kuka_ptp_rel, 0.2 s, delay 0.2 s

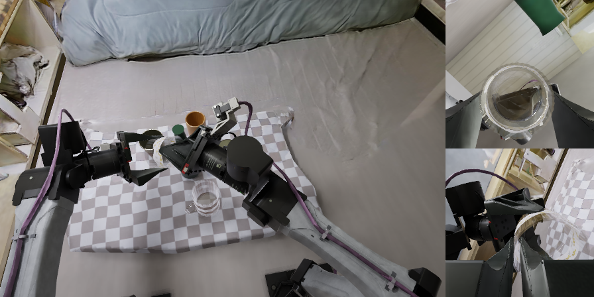R joints 38 75 69 5 -8 57, 311 65 329, 69 72 -2, 38 -38 -84, 6. L joints 0 85 85 -50 59 -90, 328 88 287, 34 -85 -40, 76 1 64, 70. Camera 57 -17 755, 48 -8 -87, -16 -99 0

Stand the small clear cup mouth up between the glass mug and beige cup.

R: PTP_REL {A1 0.09, A2 0.01, A3 -0.01, A4 0.03, A5 0.09, A6 0.06}
R: GRIP(0.0)
L: PTP_REL {A1 0.03, A2 0.02, A3 -0.08, A4 0.05, A5 -0.01, A6 0.01}
L: GRIP(29.2)
